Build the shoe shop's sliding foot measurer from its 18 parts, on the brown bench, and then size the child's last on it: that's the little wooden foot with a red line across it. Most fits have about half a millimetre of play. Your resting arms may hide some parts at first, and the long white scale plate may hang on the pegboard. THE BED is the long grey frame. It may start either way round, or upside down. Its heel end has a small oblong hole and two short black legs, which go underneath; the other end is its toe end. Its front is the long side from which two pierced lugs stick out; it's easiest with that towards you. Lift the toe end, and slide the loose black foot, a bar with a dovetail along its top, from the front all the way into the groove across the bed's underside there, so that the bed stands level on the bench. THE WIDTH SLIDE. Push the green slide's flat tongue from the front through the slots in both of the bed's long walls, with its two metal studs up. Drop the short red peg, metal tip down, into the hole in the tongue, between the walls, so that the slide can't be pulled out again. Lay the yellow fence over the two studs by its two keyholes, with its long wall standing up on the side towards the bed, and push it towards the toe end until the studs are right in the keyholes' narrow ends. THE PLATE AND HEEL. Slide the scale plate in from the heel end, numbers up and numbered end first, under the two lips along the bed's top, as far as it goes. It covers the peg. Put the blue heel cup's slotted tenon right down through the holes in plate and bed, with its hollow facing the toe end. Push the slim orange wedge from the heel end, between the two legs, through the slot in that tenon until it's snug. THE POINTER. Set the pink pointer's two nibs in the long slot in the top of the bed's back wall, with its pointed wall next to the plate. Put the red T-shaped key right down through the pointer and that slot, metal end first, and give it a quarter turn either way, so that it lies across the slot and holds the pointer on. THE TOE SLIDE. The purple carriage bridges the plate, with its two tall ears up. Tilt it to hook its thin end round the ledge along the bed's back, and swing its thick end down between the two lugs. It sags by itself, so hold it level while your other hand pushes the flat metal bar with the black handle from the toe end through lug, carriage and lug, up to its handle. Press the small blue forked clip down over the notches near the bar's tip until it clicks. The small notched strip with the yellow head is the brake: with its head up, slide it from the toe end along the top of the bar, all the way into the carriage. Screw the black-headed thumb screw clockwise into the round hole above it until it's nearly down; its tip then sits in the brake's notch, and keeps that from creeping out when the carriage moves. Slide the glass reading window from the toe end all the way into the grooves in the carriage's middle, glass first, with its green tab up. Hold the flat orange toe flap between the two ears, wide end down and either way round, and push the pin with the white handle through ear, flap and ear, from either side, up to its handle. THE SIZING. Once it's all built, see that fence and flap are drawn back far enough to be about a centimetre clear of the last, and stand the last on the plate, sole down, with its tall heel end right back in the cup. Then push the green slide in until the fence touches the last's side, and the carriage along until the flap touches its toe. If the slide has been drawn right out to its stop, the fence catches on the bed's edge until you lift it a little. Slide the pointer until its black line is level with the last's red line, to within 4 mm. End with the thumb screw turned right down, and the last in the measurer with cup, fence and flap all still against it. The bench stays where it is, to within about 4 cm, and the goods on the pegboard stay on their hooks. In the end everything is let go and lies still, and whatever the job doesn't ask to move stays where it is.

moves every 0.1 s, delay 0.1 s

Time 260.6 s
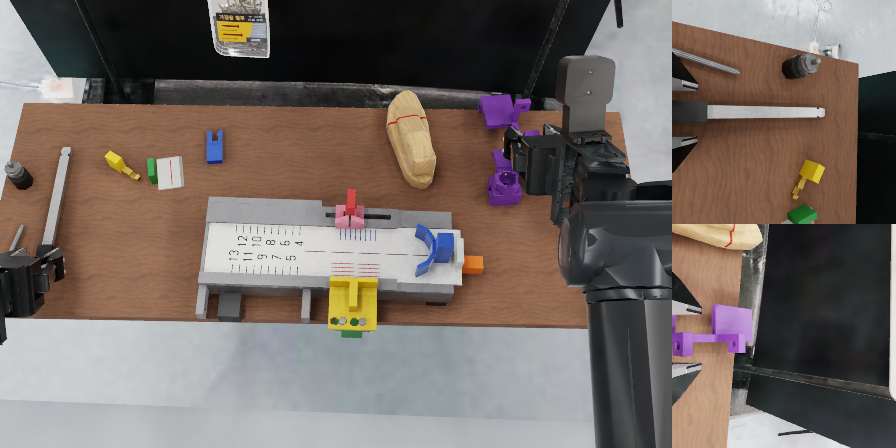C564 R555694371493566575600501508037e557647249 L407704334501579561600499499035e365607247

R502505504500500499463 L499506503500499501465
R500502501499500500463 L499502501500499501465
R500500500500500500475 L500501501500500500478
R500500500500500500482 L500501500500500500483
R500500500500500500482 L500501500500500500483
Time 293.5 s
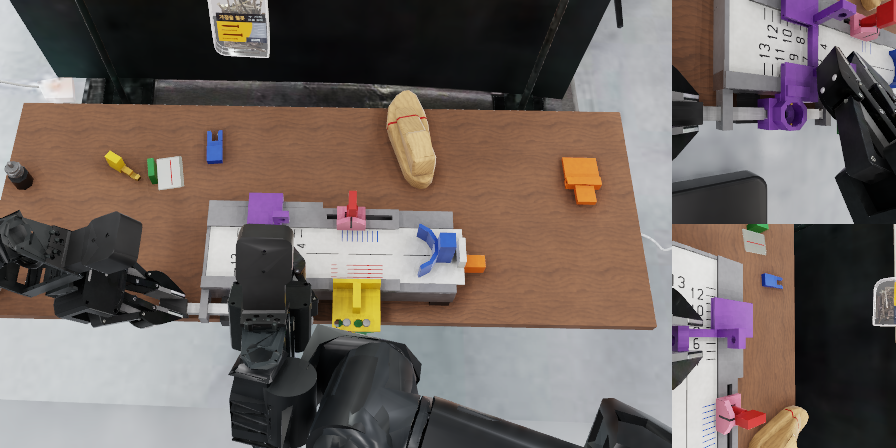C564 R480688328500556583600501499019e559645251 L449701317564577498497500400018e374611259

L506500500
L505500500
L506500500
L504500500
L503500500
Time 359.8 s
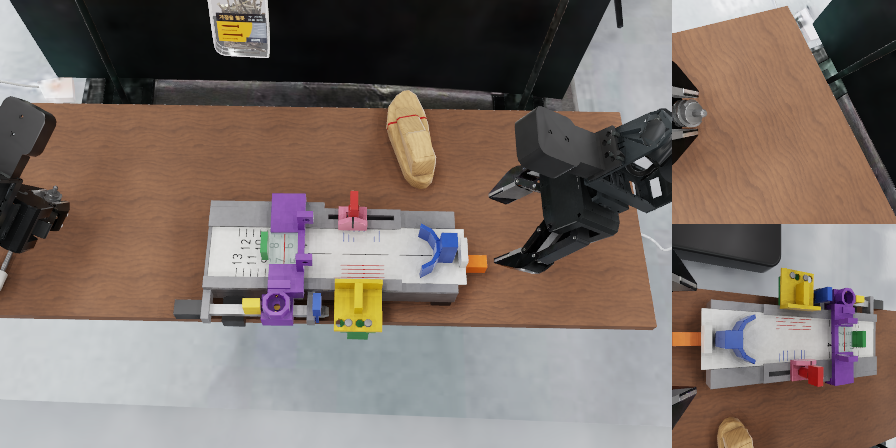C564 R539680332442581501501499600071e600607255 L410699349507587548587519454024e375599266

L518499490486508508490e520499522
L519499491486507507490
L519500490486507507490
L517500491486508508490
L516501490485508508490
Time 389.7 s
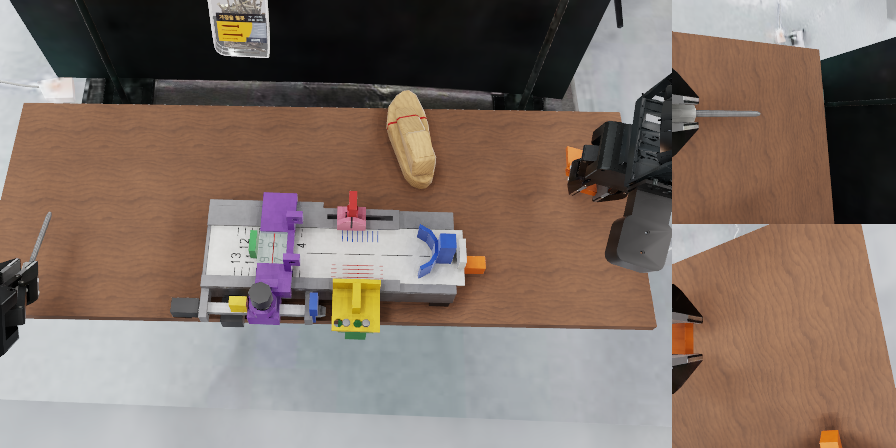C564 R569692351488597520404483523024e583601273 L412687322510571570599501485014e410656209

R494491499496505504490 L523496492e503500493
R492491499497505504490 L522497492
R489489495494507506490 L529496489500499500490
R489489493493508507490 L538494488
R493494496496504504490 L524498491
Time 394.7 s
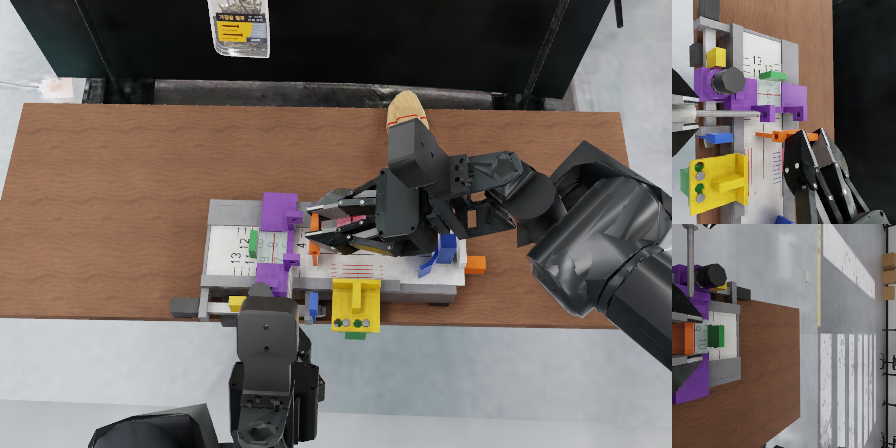C564 R489680333411545505505499600024e581626261 L483686304503567574600501495014e416658215

R498503498 Le495499506
R499502499
R499502499
R499501498
R499501498
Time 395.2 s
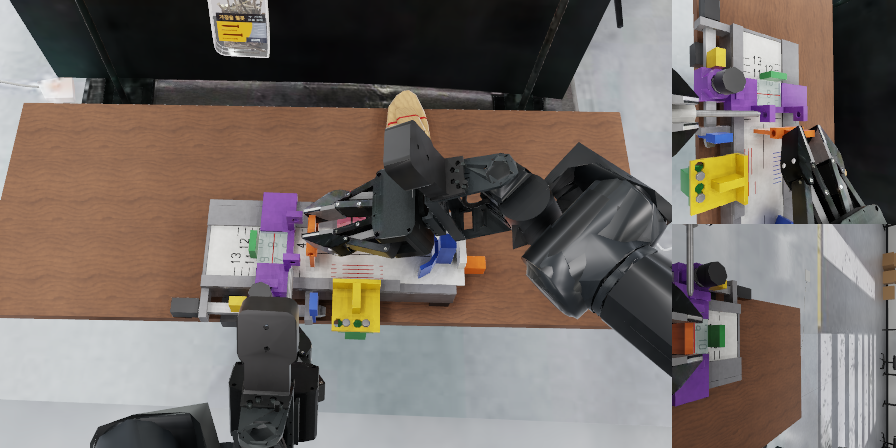C564 R489681333411545504505499600024e580626261 L483686304503567574600501495014e415658216

R499501498
R500501498
R500501498
R500501498
R500502499
R500502499
R500502499
R500501498
R500501498
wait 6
R498501500
R495502499
R496501499
R498501500
hold
hold
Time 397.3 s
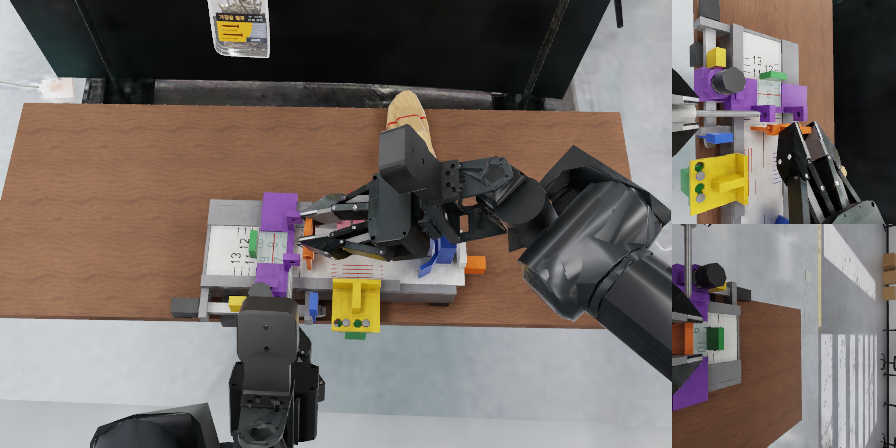C564 R488682333411546504505499600024e579627261 L483686304503567574600501495014e415658216

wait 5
R499498500
R499498500500499500490
R498497500
R498497502
R497498502
R496499501
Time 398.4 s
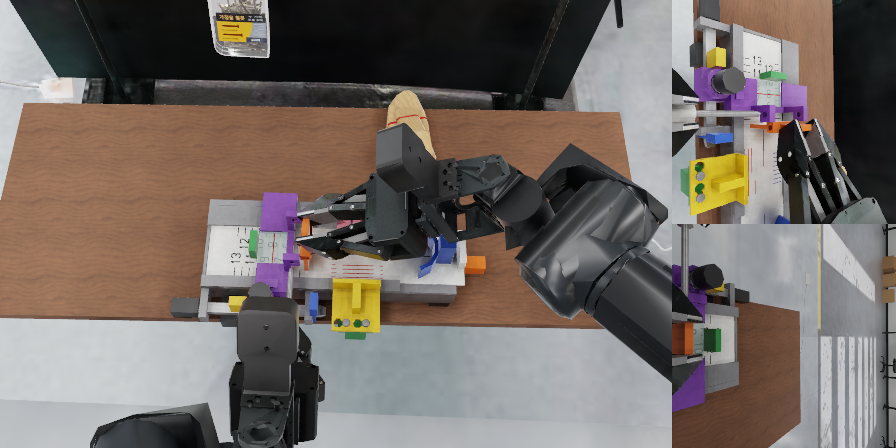C564 R487681332411545503503500600024e579627262 L483686304503567574600501495014e415658216

R495499501
R494499501
R496499501
R498499501
hold
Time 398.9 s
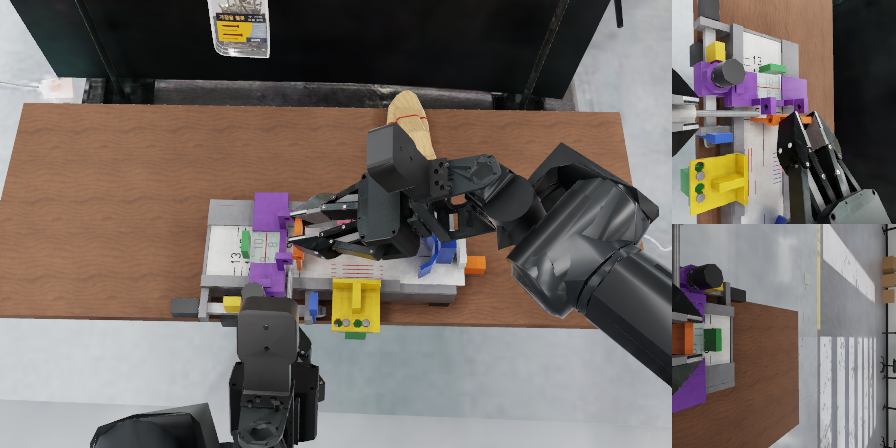C564 R485681332411545503503500600024e578627262 L483686304503567574600501495014e415658216

R499499501
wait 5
R500499502
R500499503
R500499502
hold
hold
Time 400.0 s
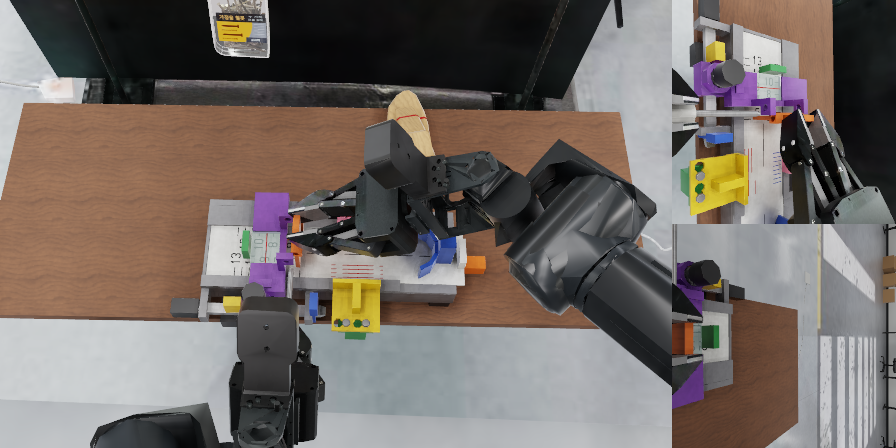C564 R485681333411545503503499600024e577627263 L483686304503567574600501495014e415658216

hold
R499500500 L499500501499499499490
R497500500499499499490 L498500502498498499490
R495500500 L496499503498497499490
R494500500 L497499503498497499490
R495501500500499500490 L498499502
R495501500
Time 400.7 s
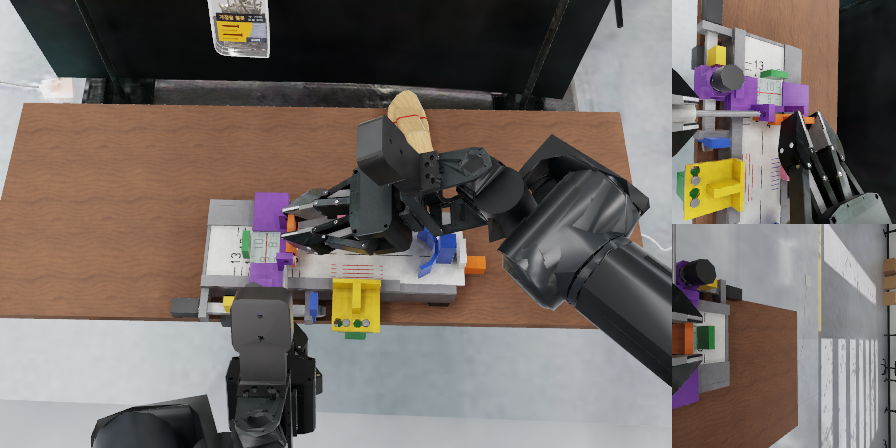C564 R483681333411546502502500600024e576627264 L482686305501569572600499499014e416658216

R497501500
Le497499504
Le497499504
hold
hold
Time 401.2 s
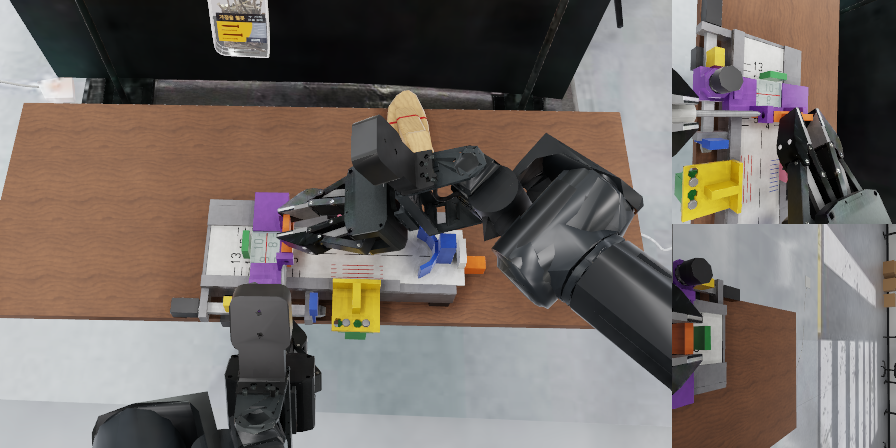C564 R482681333411546501502500600024e575627264 L482685305501569572600499499014e416658217

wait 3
R499501500 L500501501
R499501501 L500501503
L500500504
L500499504
L500500505500501500490
L500500505
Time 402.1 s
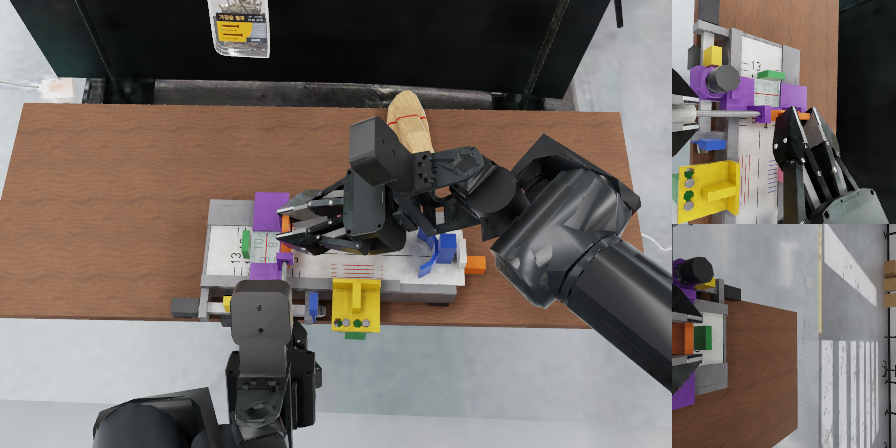C564 R481681333411546501502500600024e574627264 L482686306501569572600499499014e416658218

L499500503
hold
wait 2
L500500503
L499500505
L499500506
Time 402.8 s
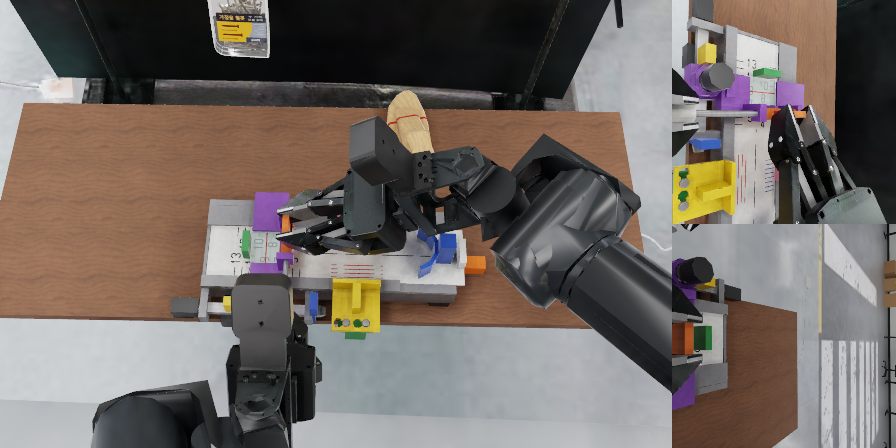C564 R481681333411546501502500600024e574627264 L482686308502569572600499498014e416658219

L499500506500501501490
L499500509
L499500512
L499500514
L499500514
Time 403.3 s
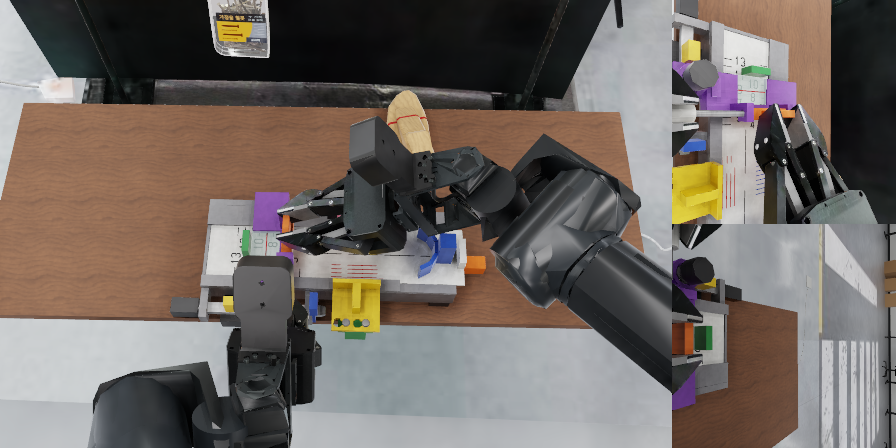C564 R482681333411546501502500600024e574627264 L482686312502569572600500497014e417658223

L499500509e496498512
L499500508e495498512
L499500509
L499500509
L499500506
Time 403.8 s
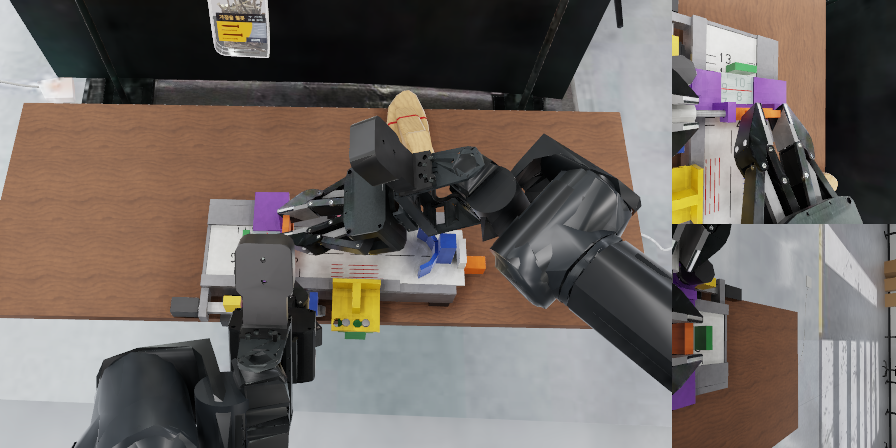C564 R482681333411546501502500600024e574627264 L482686317502569572600500497014e417658228

L499500506
L499500507
L499500508e496498510
L499500508e495497511
L499500505
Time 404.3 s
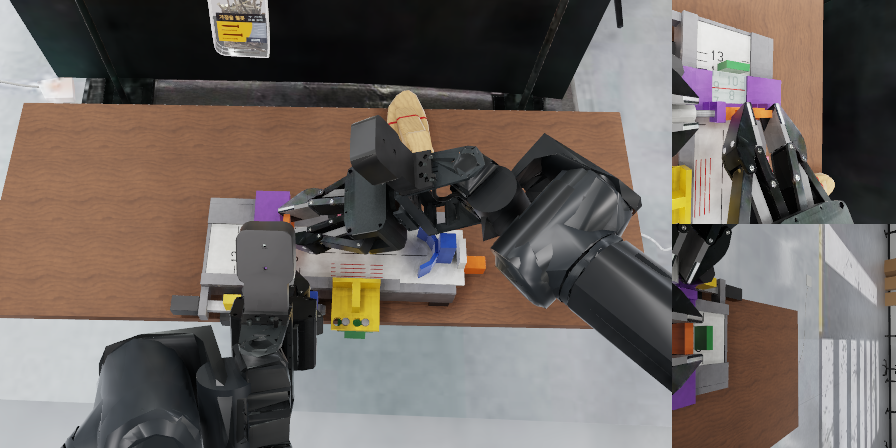C564 R482681334411546502502500600024e574627264 L482686320502569572600499497014e417657230

L499500502
hold
hold
R499500499500499499514
R499501499500499499513
R499501499500500499511
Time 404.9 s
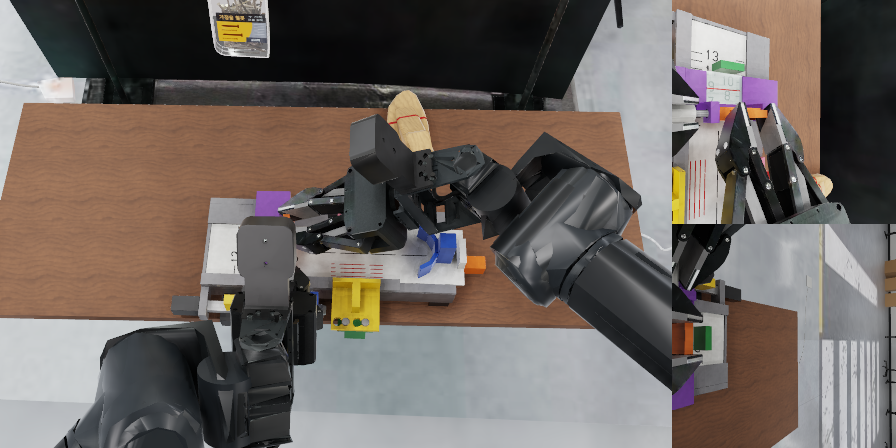C564 R482681334411546501501500600029e574627264 L482686321502569572600500497014e416657232

R500503498
R501503499
R502504499
R502504499
R501504499
R501504499
R511493499
R521481500
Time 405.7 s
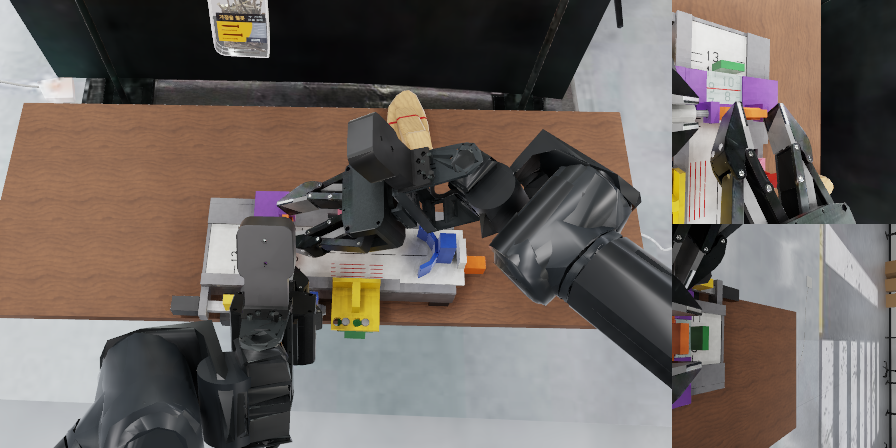C564 R482680333411546501501500600035e575626264 L482686321502569572600500498014e416657232

R518484502
R517487504500504499500 L500499502
R519487503498507499500 L500499504
R522492508498514497500 L499499506
R519501511498518496500 L499499506500499500490
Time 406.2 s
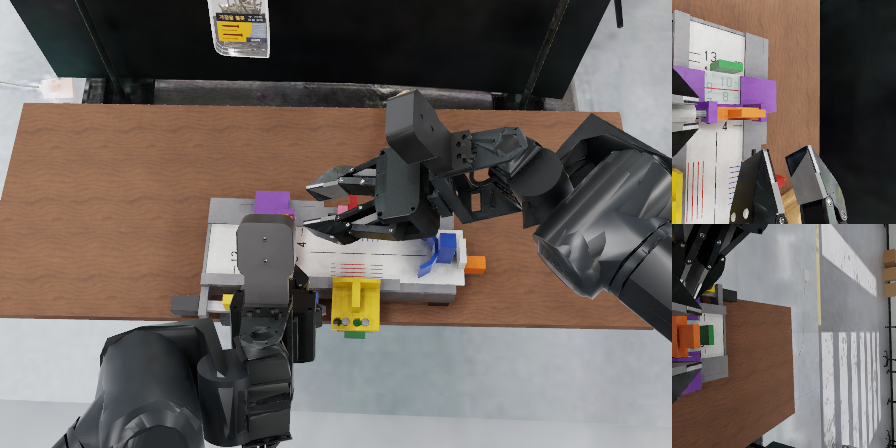C564 R490671335412547508510501600035e584622262 L482686321502569572600500498014e416657232

R517507510497518496500 L499499507
R518511512496519496500 L499499507e497497510
R518511513496519496506 L499499505e495497509
R519512513496519496506 L499499503
R519513515496519496506
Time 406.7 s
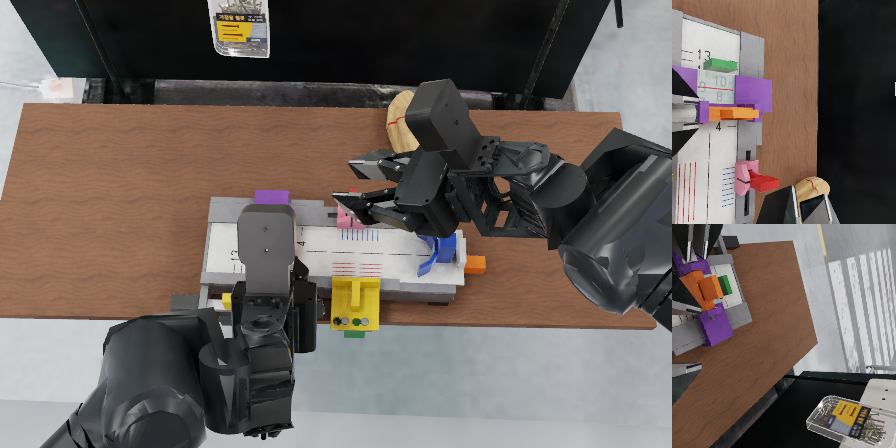C564 R500673343423554535544504590039e590621257 L482686323501569572600500498014e416656235

R520514515496519496500
R519514516497519496505e495512494
R517514515497519496500e492514496
R515515514496519497500
R516516515496518497500
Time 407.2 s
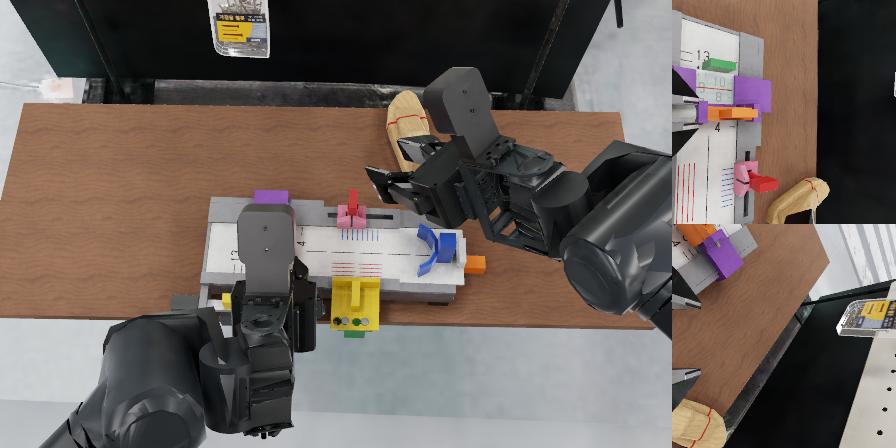C564 R510678353444561556573504568045e589625255 L482686324501569572600500498014e415656235

R517516516496519497505
R516516515496519497505 Le496498505
R507512507497511498500 Le496498505
R506512506497510498500
R510513508497513498500
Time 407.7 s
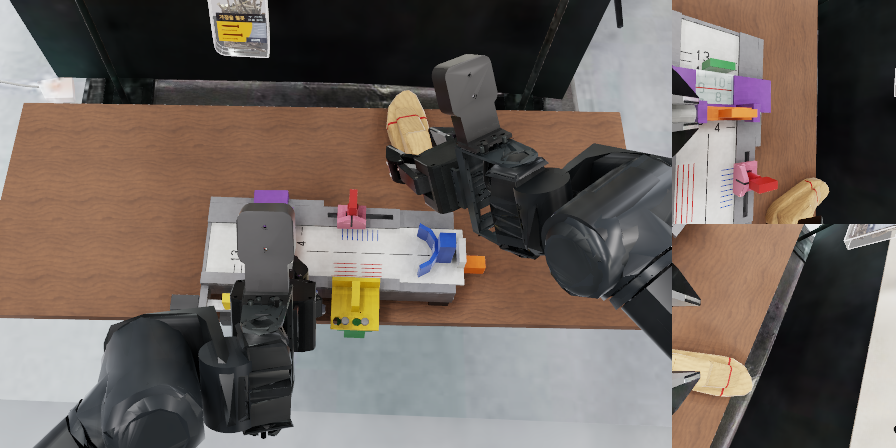C564 R518682360465566567590503544050e583628257 L482686324501569572600500498014e414655236

R507513507497511498500
R504513505497508498500
R502512504498507499500
R502510503498506499500
R502511502498505499500
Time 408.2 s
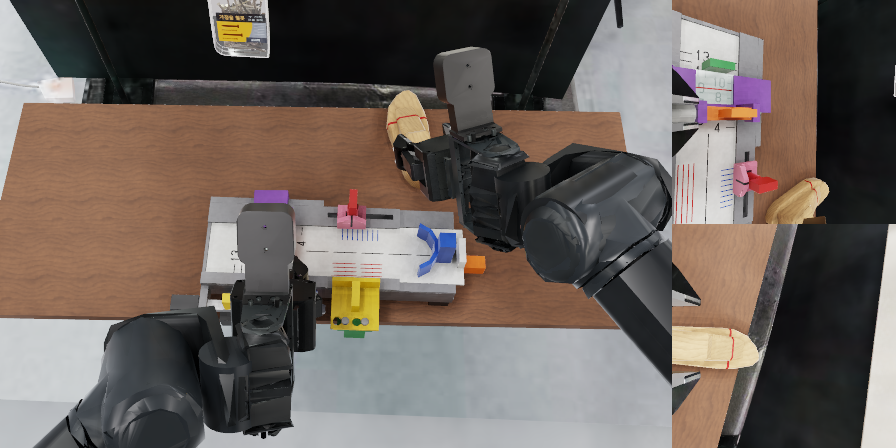C564 R522686365479568570596501528050e577631259 L482686324501569572600500498014e414655236

R502511502498504499500
R502510502498504499500
R502509503499505499500
R501506502499503499500
R500505498
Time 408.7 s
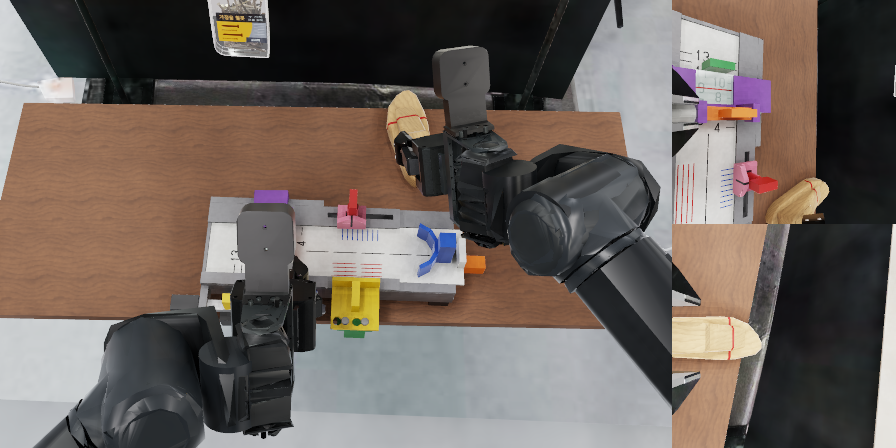C564 R523689367485569570598501520050e574632260 L482686324501569572600500498014e414655236

R501504498
R501503498
R500503498
R500503498
R500503498
R500503498
R500503498
R500503499
R500503499
R501502499
R501502499
R501502499
R501502499
R501502499
R500502499
R500502499
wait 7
R499508506 L500500500499500500514
R497516511 L500500500499500500507
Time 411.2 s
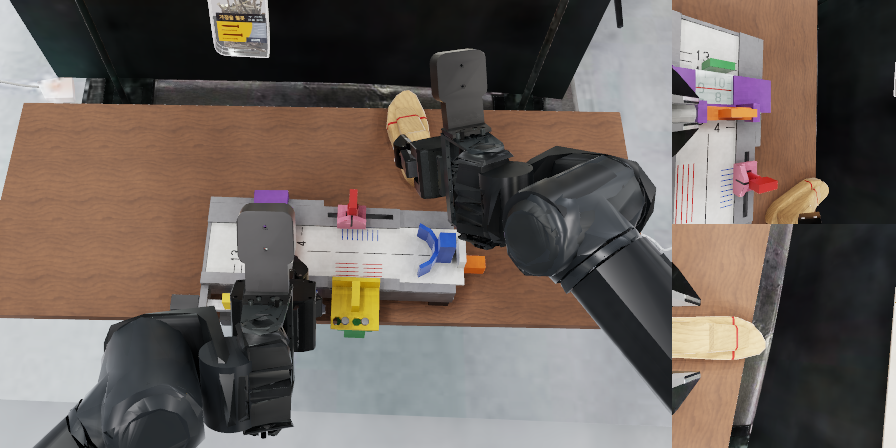C564 R523691367486570570598500520050e573632260 L482686324501569572600500499014e414655236

R496516512500501500500 L500501500500500500505
R495513512 L500505496
R496510510 L502496488
R497507508 L504487480
R498502506500500500460 L512486476
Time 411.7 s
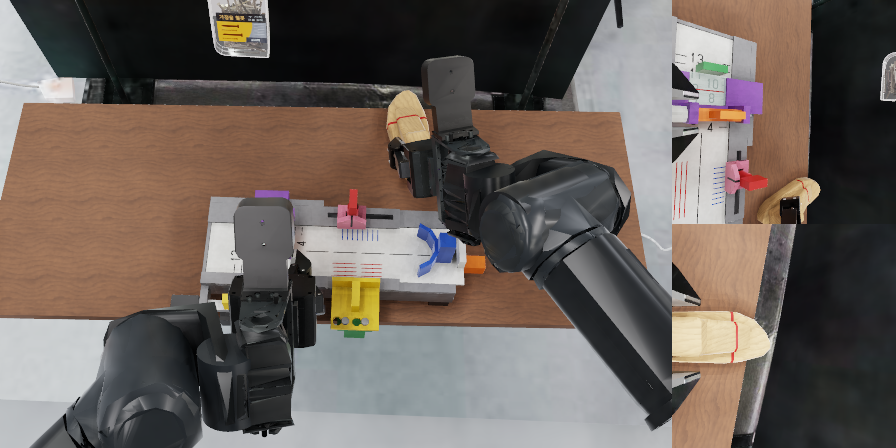C564 R522699371486571569598500519050e566633263 L482681323501568573600500500021e415655237

R498498503500500500460 L520489475497502501500
R499496502501500500462 L530499478496503501505
R499497502501500500471 L535506484497503501505
R499497502501500500471 L529510487498503501500
R500497502501500500471 L523515493498502501500
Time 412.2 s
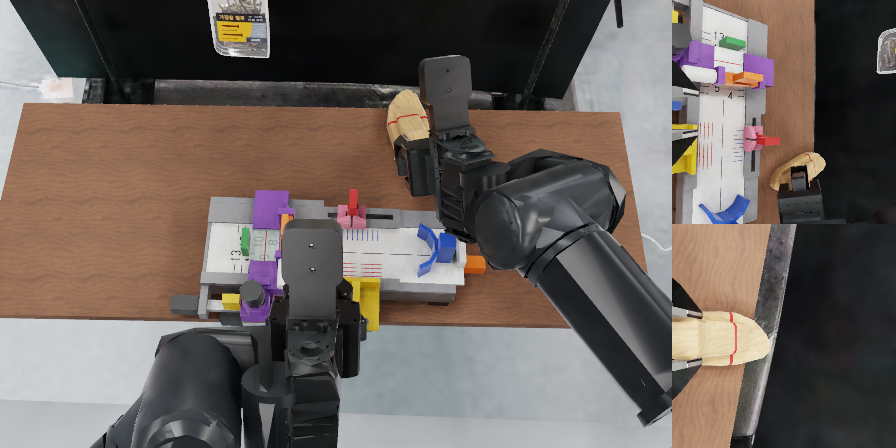C564 R521700372487571569598500519030e565632264 L493676315501570572600500498025e423657236

R500497502 L519519497497502501500
R500497502 L517518498497502501500
R500497502 L513516498
R500497502 L508511497
R500498501 L504508495
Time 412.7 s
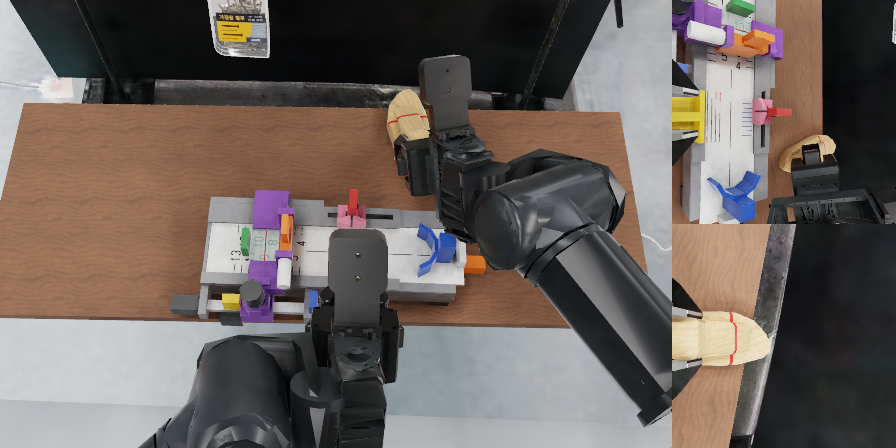C564 R521700372487571569598500519030e565632264 L501682315502570571600501497025e429657236

R500498501 L502506496
R500495501 L501506496
R500491501 L501506496
R500489501 L501505496e495499504
R501492502 L501505496e494498505
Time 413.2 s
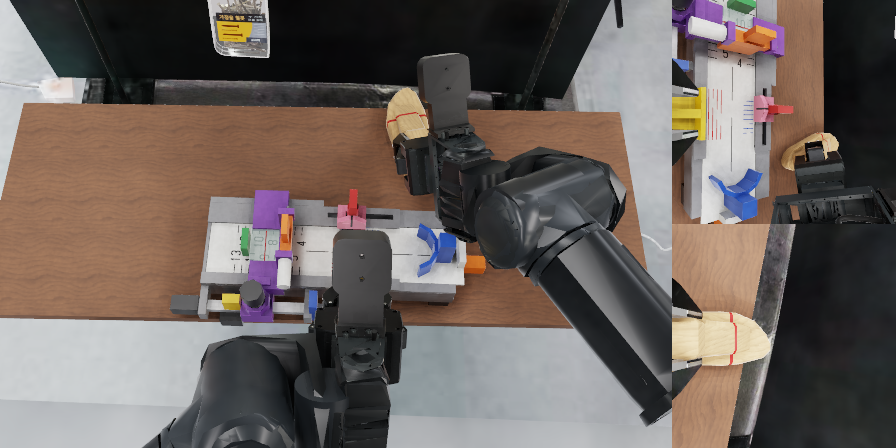C564 R521698372487571569598500519030e566632264 L502682315502571571600500497025e429657237

R501493502 L499506497
R501492501 L500506496
R501489502 L500506495
R501490502e505494504 L500506495
R501493502 L500506495
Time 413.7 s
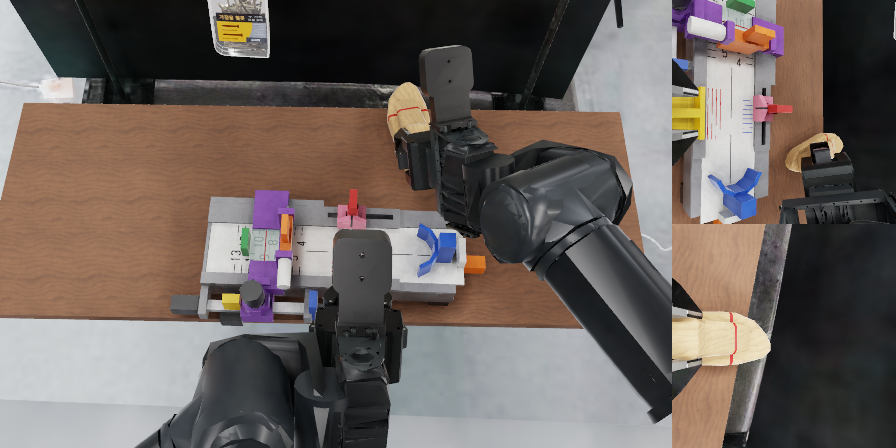C564 R521695372486571569598500519030e567632264 L501682315502570571600500497025e428657238

R501496502 L500506495
R500498502 L500506495
R500498501 L500506496
R500498501 L500504498
L500502499
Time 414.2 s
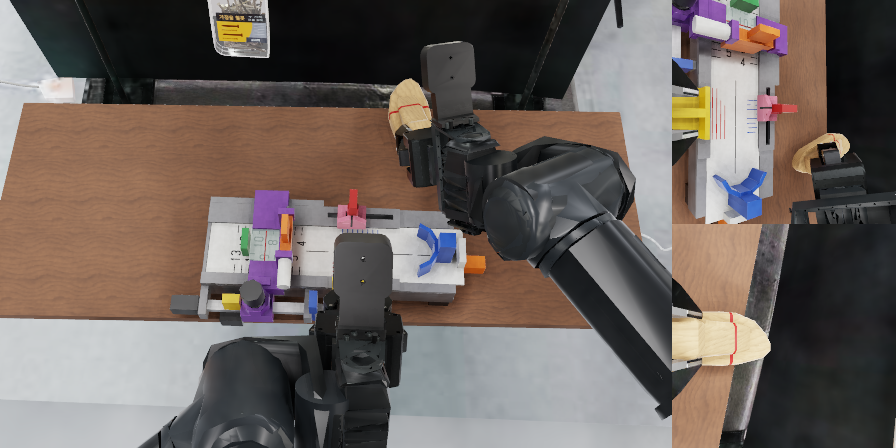C564 R522694372487570570598500519030e569630264 L501683314502571570600501496025e427657238

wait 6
R499486494500495501490 L493502495502500500500
R498473488500490501490 L486503490503500500500
R501474491500492500490 L487503489502500500500
R501478489501489499490 L484506492503500499510
R497478484501483500490 L479510494504500499510
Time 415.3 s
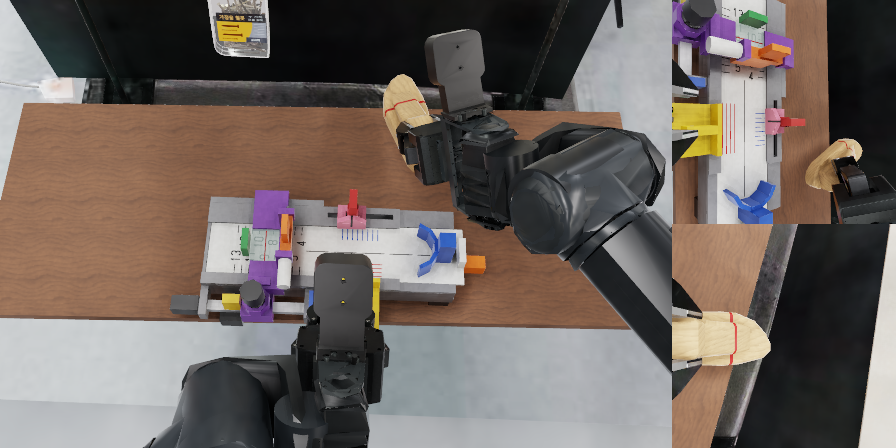C564 R520685368477571567595501531030e575627263 L496684311502569573600501496027e422657234

R499480482500481499490 L475514493504500500513
R500482482500482499490 L476514494504500499508
R498484481501482499490 L476515494503500499510
R498487480501482499490 L476515494503499500507e481497479
R497489479501482499490 L476515495503499500509e483496479
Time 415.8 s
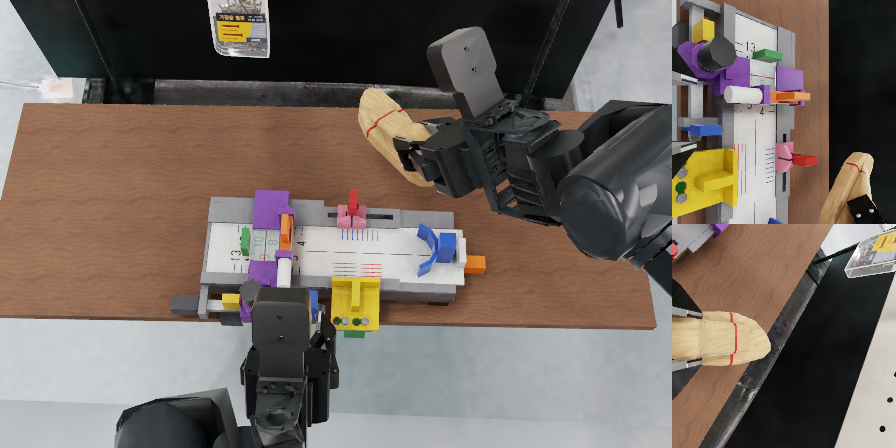C564 R517676358456570556579501561030e586620261 L484691310503563578600500496044e408656227

R497490479501482499490 L475516495503499499506
R496492478500481500490 L476516501504499499500
R496493479500482500490 L478518504504500500500
R497494480501482499490 L487511503
R496495479501482499490 L495504500
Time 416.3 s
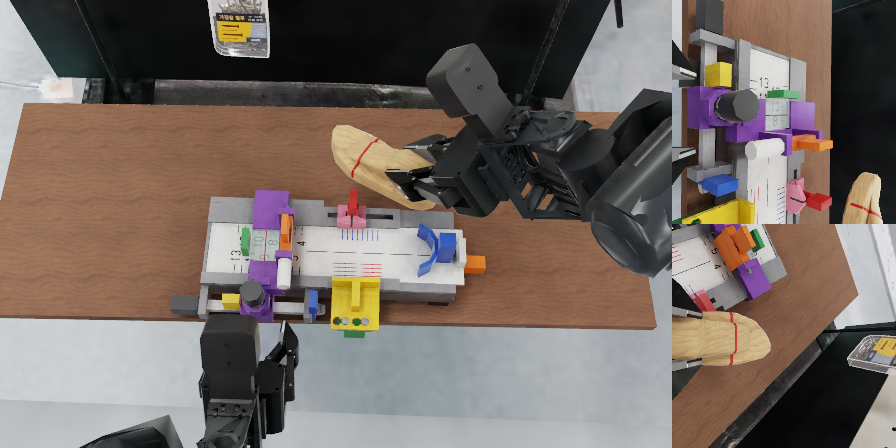C564 R513672346439570538554501584030e593614259 L474699310503558581600499497051e400653221

R496497480500482500490
R496499480500482500490
R498502483500483499490
R499504486500485499490
R500504492500490500490e497504500
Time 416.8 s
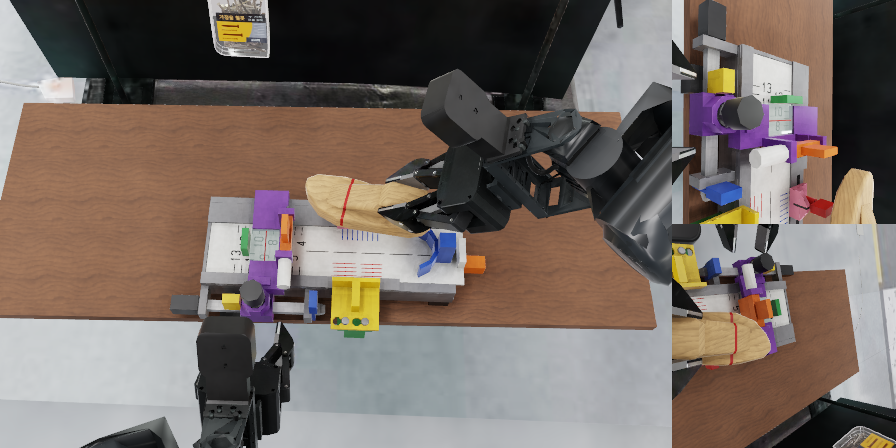C564 R510671336430570516523500597030e595611259 L473699310503558582600499497051e400653220

R499506495500493500490e496506500
R498509495499494500490
R498510495499494500490
R498509495499495500490
R498509495499495500490
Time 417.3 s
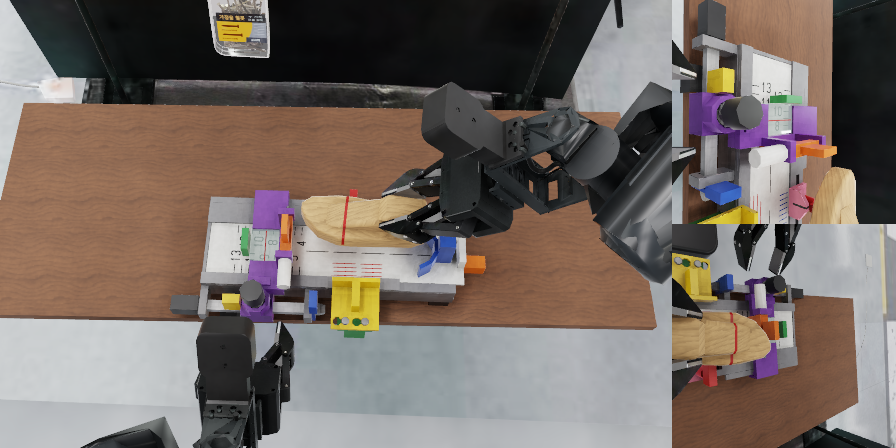C564 R510673333429570507510500600030e594612260 L473699310503558582600499497051e400653220

R498509495500494500490
R499507496500497500490
R500505498
R500504498
R500503498
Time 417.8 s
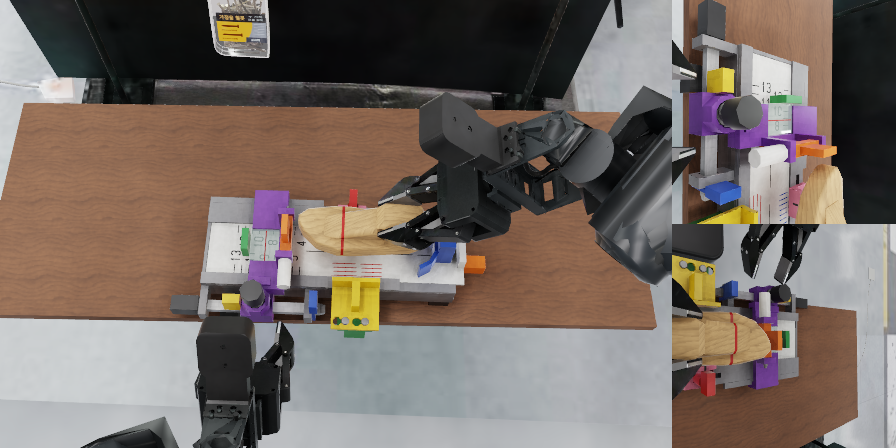C564 R509675332428570503504500600030e593613260 L473699310503558582600499497051e400653220

R500503499
R500503499
R500502499
R500502499
R500503499
R500503499
R500502499
R499502498
R499502498
R500502498
R500502499
R500503499
R500503499 L500503503
R500502499 L500505507
R500502499 L500506508
R500503499 L499504509
R500503499 L499503507
R500502499 L499501505501499500460
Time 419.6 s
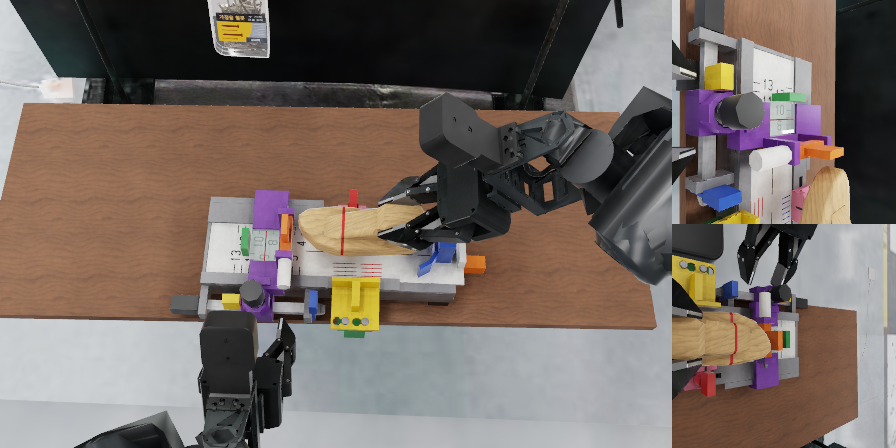C564 R509675332428570503504500600030e593613260 L473702312503558582600499497051e401654221

R500502498 L500499503501500500460
R500502499 L500500501500500500461
R500502499 L500500501500500500465
R500503499 L500500501500500500465
R500503499 L500500501500500500465
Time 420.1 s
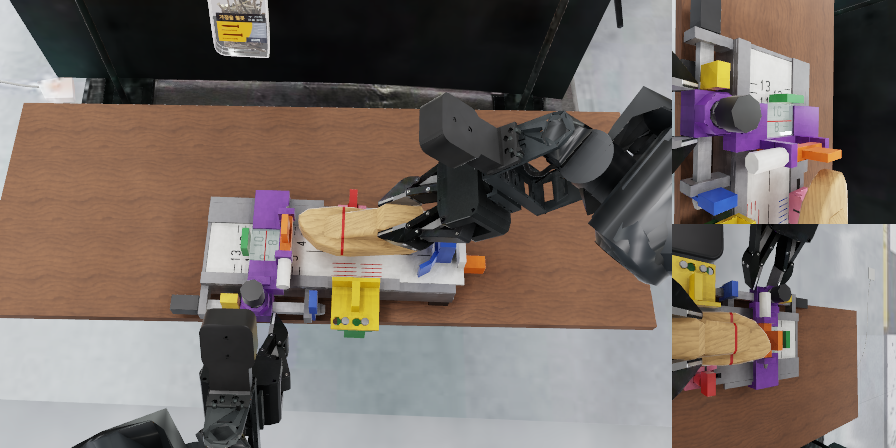C564 R509675332428570503504500600030e593613260 L473702313503557582600499497036e401654221

R500502499 L500500499
R499502498 L500500497
R500502498 L500500495
R500502499 L500500494
R500503499 L501500495
R500503499 L501500497
R500502499 L501500498
R500502499 L501500498
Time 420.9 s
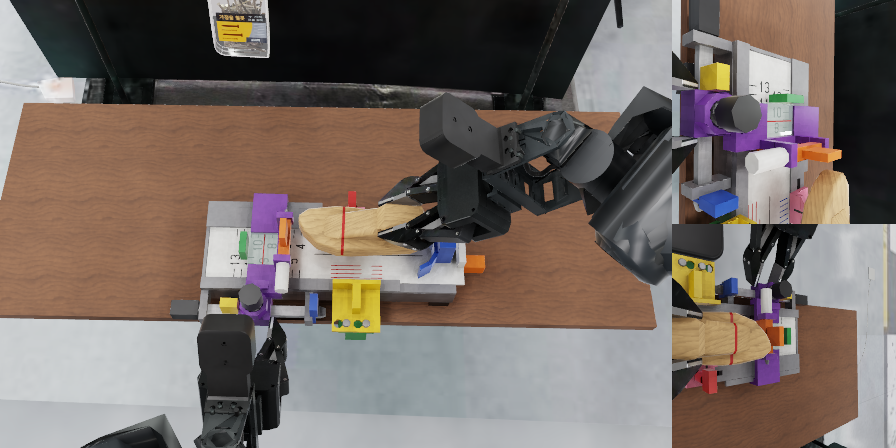C564 R509675332428570503504500600030e593613260 L473702312503557582600499497036e401653221

R500502499 L502500498
R500503498 L502500498
R500503498
R500502499
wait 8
R499510498499499499490 L500500500500500500514
R499520497498498498490 L500500500500500500513
R499522497 L499500500500500500511
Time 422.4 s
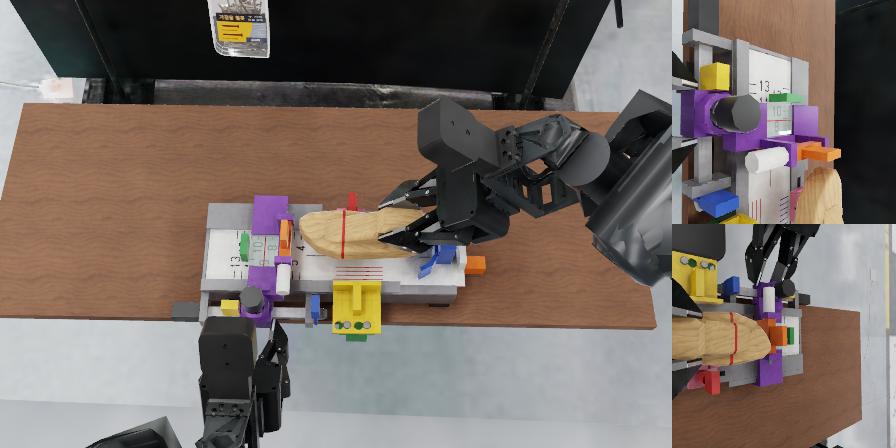C564 R509678332429571502503501600030e592614261 L473701311503557582600499497041e401653220

R499519499 L497501502
R500516500 L497490492
R500515500 L498479483
R500509500 L511476488497500500493
R500503500 L523479498494500500493
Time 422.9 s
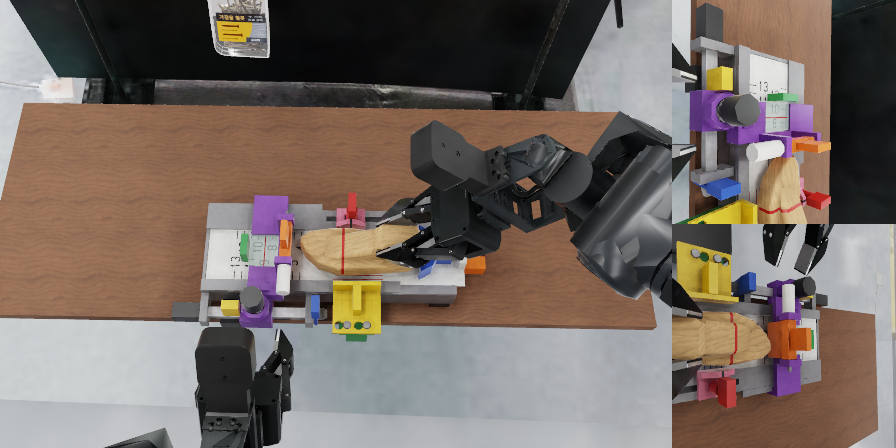C564 R509686331430571500502502600030e589617261 L474697306503559581600499497046e400653219

L527474507495499500495
L515481508
L517484510499499499490
L522486509497499500490e533508510
L525482512497499500493e537508511
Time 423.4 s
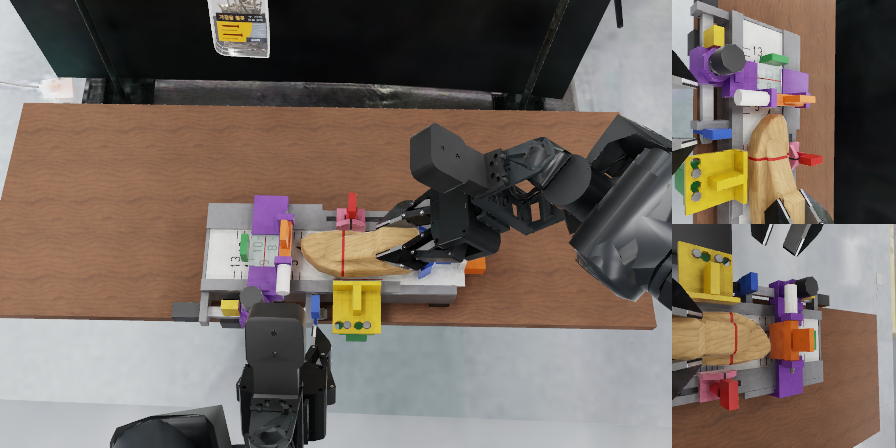C564 R509687331430571500502502600030e589617261 L486688306504565576600499497035e410656224

L517487509497498500500
L513492511498499500500
L511497511498499501500
L509498512498499501500
L508499510
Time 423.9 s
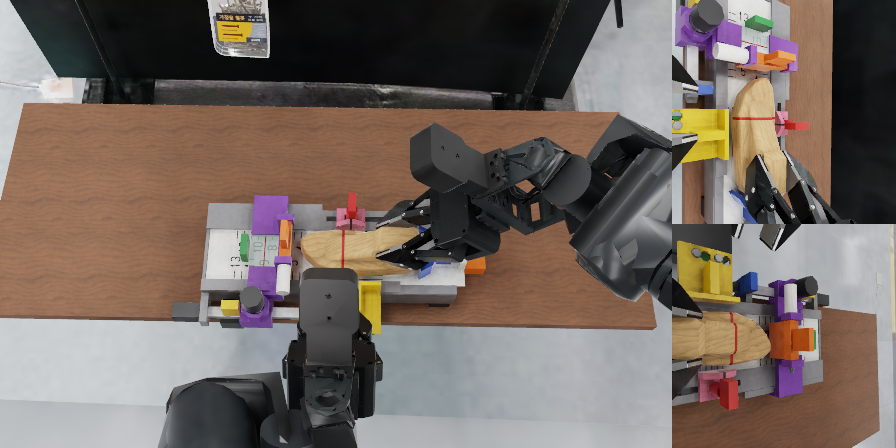C564 R509687331430571500502502600030e589617261 L497684308503570572600498497031e424659228

L504499509499498501500
L503499507
L504499507499499500500
L503500507e502498512
L502499507499499501500e501497513
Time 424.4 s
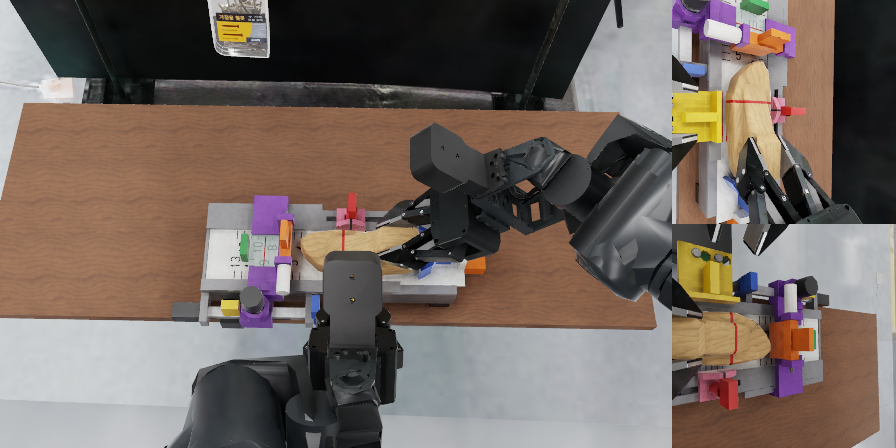C564 R509687331430571500502502600030e589617261 L501684311503571570600498498031e429658231

L501499506
L500499505
L498500503
L497500503
L497500503
